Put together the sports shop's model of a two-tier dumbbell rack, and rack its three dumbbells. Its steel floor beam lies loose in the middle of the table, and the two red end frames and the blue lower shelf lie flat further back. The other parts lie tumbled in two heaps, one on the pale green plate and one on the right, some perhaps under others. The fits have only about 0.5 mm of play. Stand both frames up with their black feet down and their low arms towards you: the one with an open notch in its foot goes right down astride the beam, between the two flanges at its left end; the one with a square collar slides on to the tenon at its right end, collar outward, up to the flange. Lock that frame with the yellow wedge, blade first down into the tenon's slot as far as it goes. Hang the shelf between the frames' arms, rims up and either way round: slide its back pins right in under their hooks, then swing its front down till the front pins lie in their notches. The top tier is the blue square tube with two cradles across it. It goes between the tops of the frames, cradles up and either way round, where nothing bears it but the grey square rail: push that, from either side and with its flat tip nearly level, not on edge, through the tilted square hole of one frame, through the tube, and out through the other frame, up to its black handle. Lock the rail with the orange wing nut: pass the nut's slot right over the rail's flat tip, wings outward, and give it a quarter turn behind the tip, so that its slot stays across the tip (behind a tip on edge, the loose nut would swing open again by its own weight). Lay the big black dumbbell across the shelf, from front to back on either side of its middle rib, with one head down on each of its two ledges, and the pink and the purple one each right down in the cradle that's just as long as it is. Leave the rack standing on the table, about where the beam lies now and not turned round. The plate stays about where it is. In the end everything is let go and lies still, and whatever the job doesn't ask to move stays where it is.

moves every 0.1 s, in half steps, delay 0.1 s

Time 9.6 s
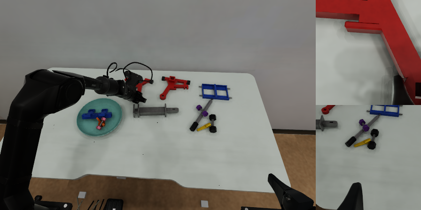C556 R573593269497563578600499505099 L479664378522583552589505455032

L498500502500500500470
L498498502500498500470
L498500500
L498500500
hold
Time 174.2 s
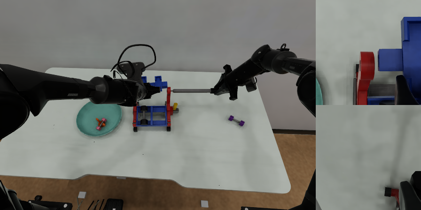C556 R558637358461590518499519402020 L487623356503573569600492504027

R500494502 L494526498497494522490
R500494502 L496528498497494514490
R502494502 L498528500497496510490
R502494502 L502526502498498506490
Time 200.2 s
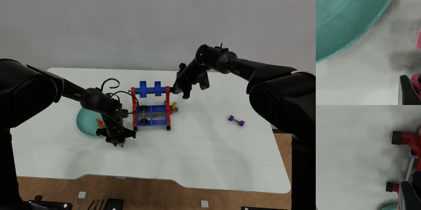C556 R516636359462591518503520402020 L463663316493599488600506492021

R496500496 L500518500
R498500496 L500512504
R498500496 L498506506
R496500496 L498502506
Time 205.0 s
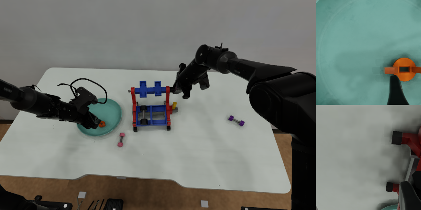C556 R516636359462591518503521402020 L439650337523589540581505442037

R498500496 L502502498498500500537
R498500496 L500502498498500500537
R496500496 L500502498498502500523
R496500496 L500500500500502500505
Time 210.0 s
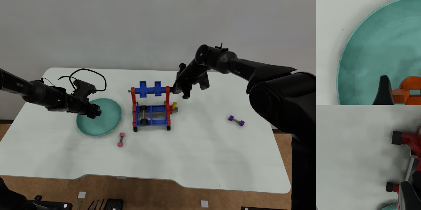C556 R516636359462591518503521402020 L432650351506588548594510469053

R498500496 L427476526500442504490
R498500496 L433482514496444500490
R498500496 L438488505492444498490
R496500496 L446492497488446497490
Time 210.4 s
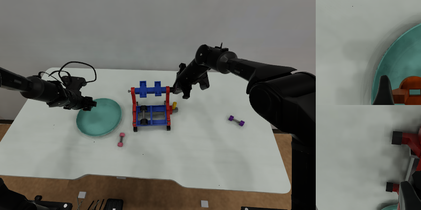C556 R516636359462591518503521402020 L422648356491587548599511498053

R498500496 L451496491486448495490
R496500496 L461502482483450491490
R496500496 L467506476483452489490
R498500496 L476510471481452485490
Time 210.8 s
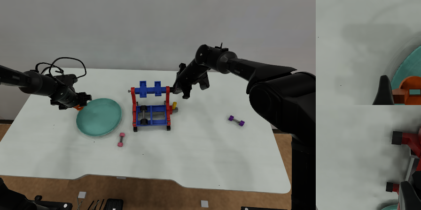C556 R516636359462591518503521402020 L415648357482591538596508526053

R498500496 L484512471479454485490
R496500496 L494512470477456481490
R496500496 L502512468477456479490
R498500496 L512512467477458475490
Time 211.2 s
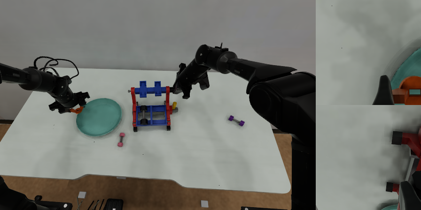C556 R516636359462591518503521402020 L413650353483595524588503548053

R498500496 L518512467477460473490
R498500496 L528510468476464471490
R496500496 L534508470476464469490
R496500496 L543506474476466467490
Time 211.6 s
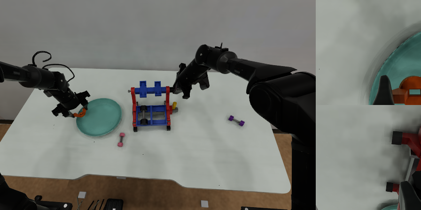C556 R516636359462591518503521402020 L417652350494599511575498566053

R498500496 L547504477476468465490
R498500496 L553500481476470463490
R496500496 L557496485478472461490
R498500496 L561492489478474459490
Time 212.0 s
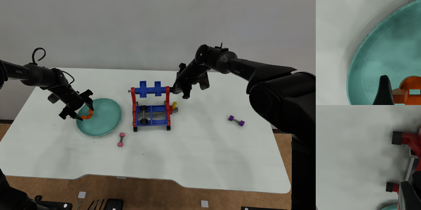C556 R516636359462591518503521402020 L424653348511599500561493579053

R498500496 L564488493480474457490
R496500496 L564484499482476457490
R498500496 L564480503482476455490
R498500496 L565474509484478455490
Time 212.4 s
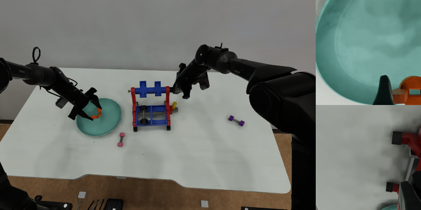C556 R516636359462591518503521402020 L434652348533594494546489588053

R496500496 L565470510485478453490
R498500496 L563464517487480453490
R498500496 L561462519489480451490
R496500496 L557458525491482450490
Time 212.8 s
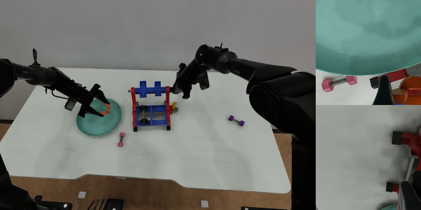C556 R516636359462591518503521402020 L444649350556583494531485594053

R496500496 L554454529491482450490
R498500496 L548450533493482448490
R496500496 L544446536495482448490
R498500496 L544446536497482448490
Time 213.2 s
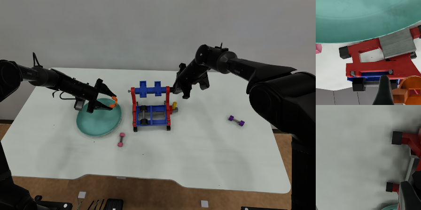C556 R516636359462591518503521402020 L453644356575566499516483597053

R498500496 L544446538499482450490
R498500496 L537460526500488464490
R498500496 L527474515501494480490
R496500496 L524482505501500490490
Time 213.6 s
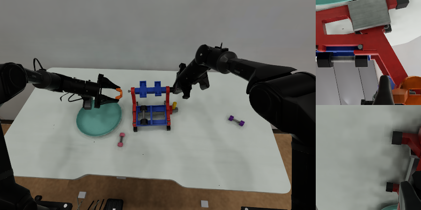C556 R516636359462591518503521402020 L458639362587549508501482598053

R496500496 L524486499502502494490
R498500496 L518490499
R498500496 L510492499
R498500496 L504492498
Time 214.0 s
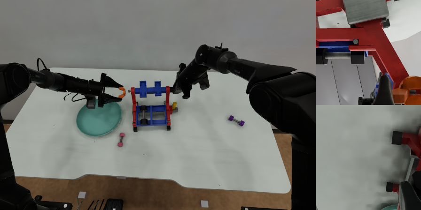C556 R516636359462591518503521402020 L461638362588547508501481598053

R496500496 L502492498
R496500496 L502492498
R496500496 L502492498
R498500496 L502492498
R498500496 L502494498
R496500496 L502494498
R496500496 L500496498
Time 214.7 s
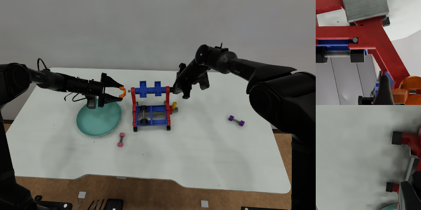C556 R516636359462591518503521402020 L462638362588546508501481598053

R498500496
R498500496
R498500496
R498500496 L502494504500500498490
R498500496 L506490506
R498500496 L508488506500500496490
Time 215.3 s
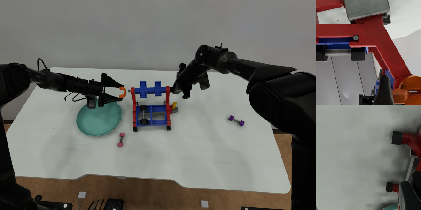C556 R516636359462591518503521402020 L462637362589546508501481598053

R496500496 L510490503
R496500496 L512494503
R498500496 L512500503500498500490
R498500496 L512502503
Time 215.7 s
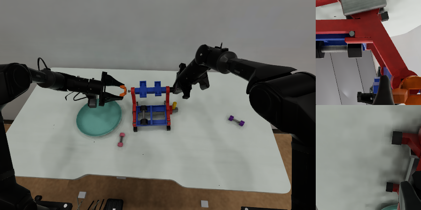C556 R516636359462591518503521402020 L463636363589544508501480598053

R498500496 L512502503
R496500496 L510504501
R496500496 L510506499
R498500496 L512506499
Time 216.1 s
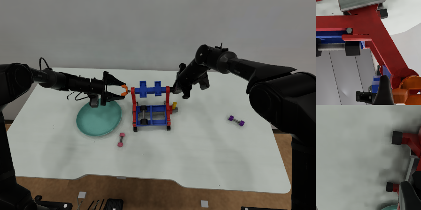C556 R516636359462591518503521402020 L465636363590543509500480598053

R498500496 L514506497
R496500496 L516506497
R496500496 L520506495496500502490
R498500496 L524506493
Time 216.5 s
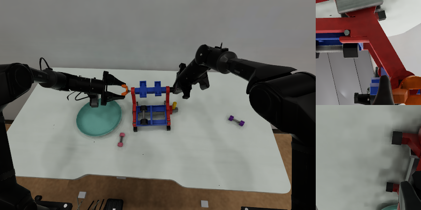C556 R516636359462591518503521402020 L464636364589544510499480598053

R496500496 L526506493
R498500496 L526504491
R496500496 L526504491
R496500496 L525502489
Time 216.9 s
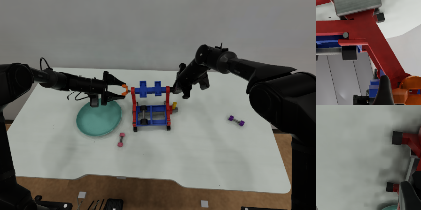C556 R516636359462591518503521402020 L464637364589545511499480598053

R496500496 L525502489
R496500496 L525502489
R496500496 L525502489
R496500496 L525502489
R496500496 L525502489
R498500496 L519502485498506500490
R496500496 L513502483498508500490
R496500496 L513502483498508500490
R496500496 L509502483498508500490
R498500496 L505502484498508500490
R498500496 L499502484498508500490
R498500496 L495502486498508500490
R498500496 L493504490498504500490
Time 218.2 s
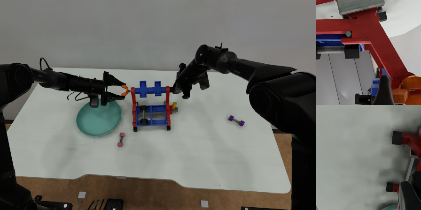C556 R516636359462591518503521402020 L465636363589544509500480598053

R498500496 L490506497498500502490
R498500496 L492508498
R498500496 L494508496
R498500496 L494508496
R498500496 L496508496
L496508496
L496508496
L496508496
L498506496
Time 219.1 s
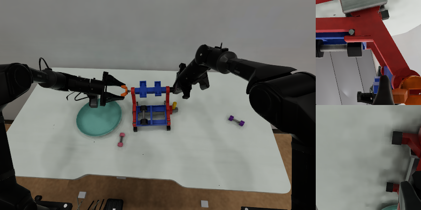C556 R516636359462591518503521402020 L464636363589544508501480598053

L498506498
L498504498
hold
hold
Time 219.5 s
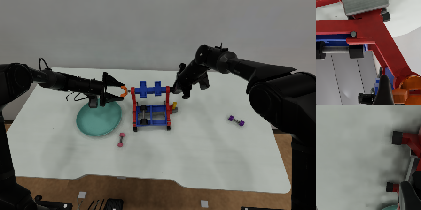C556 R516636359462591518503521402020 L464637362589545508501481598053

hold
hold
hold
L500500502
L498502502498500500490
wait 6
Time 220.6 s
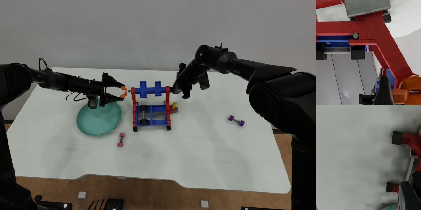C556 R516636359462591518503521402020 L463637362589545507501482598053

hold
hold
hold
hold
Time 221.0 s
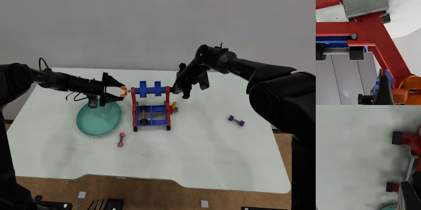C556 R516636359462591518503521402020 L463637363589545507501482598053

L500498500
L500496500
L500496500
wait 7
L506498500
L510496499502500500490
L512496499
L514498499
L516498501
L516498501
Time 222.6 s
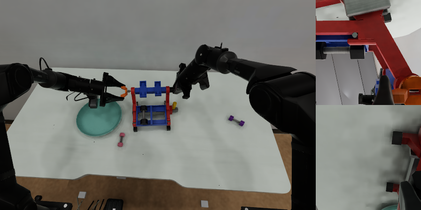C556 R516636359462591518503521402020 L464637362589545507502482598053

L514498503500496500490
L514498503
L516498501
L518498501
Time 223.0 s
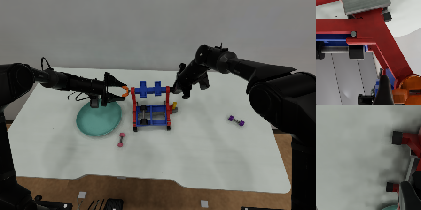C556 R516636359462591518503521402020 L465637363589545507501482598053

L516500501
L514500499
L510500499
L508500500
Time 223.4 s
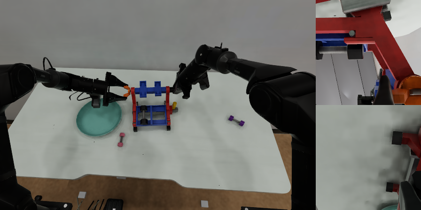C556 R516636359462591518503521402020 L467637363589545507501481598053

L508498500
L508498500
L506500500
hold
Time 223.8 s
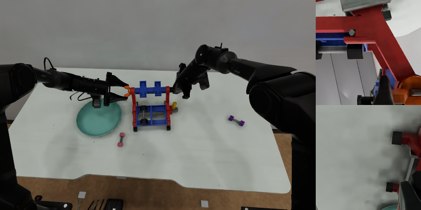C556 R516636359462591518503521402020 L468637363589545508501482598053

hold
hold
hold
L498498504514500501490
L500498506526498501490
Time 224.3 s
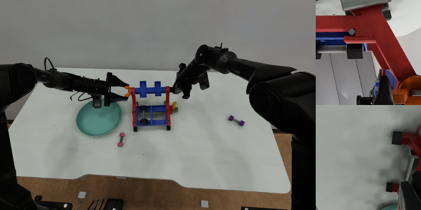C556 R516636359462591518503521402020 L468637363589545508500481598053

L500498506534498502490
L500498504534500502490
L500498504536502502490
L500496502538504504490
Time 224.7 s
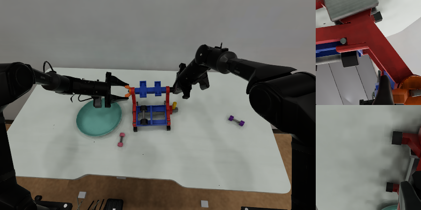C556 R516636359462591518503521402020 L468637364588544516500466594053

L500494502542506502490
L502490502544506502490
L500494502540504500490
L500498500536504498490
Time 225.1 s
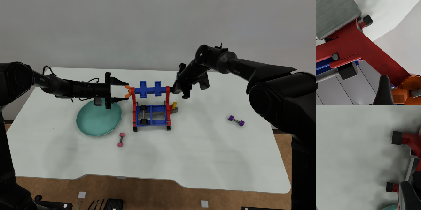C556 R516636359462591518503521402020 L468636364588542524503447585053

L500498500526500499490
L500500498518498497490
L502500496508498498490
hold
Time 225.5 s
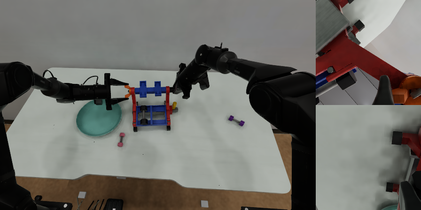C556 R516636359462591518503521402020 L468635365587539530502436577053

L502500496
hold
hold
L502500498502502498520
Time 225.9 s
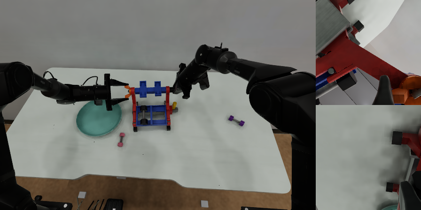C556 R516636359462591518503521402020 L468635364587538530502435576053

L502500498500500498520
L500500498500500498517
hold
L500504500
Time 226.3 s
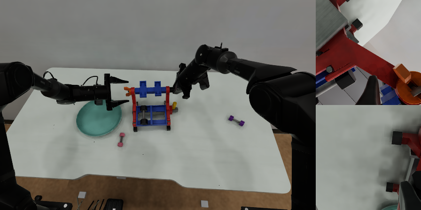C556 R516636359462591518503521402020 L468634364588537530501434576072

L500504500
L498504500
L498504500
L500504500
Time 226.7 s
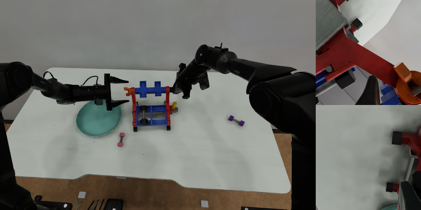C556 R516636359462591518503521402020 L468634364588537530502434575072

L500504500
hold
hold
hold
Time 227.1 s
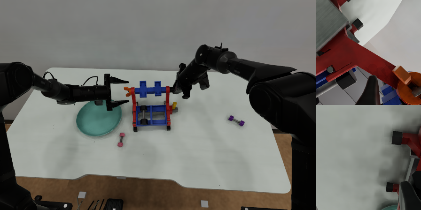C556 R516636359462591518503521402020 L468635364588537530501435576072

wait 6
R496500498498500500516
R494498500500500502516
R502484494498500502513 L490496495
R526472497 L479490489502502500500
R554458493500494496500 L467486482502504504500
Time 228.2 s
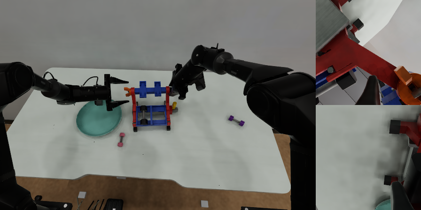C556 R511634357460590518503521402034 L468635364588537530501435576072

R571452484500486494500 L461478478504508506500
R587476481503472490500 L460476472507510512500
R593500485507462486500 L464480466505512516500
R589520487511456483500 L478486461505518522500
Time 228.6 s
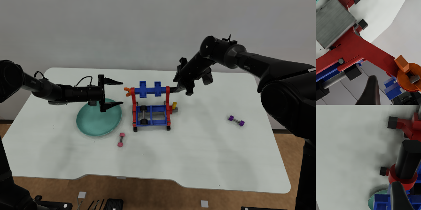C556 R517627355459590517513524404034 L462633361587540529505434575072

R585526487513454483500 L490494460508522528500
R583526487513452485500 L496500462508522532500
R584526489513452485500 L496504464508522532500
R582526490513452485500 L498506466508520532500
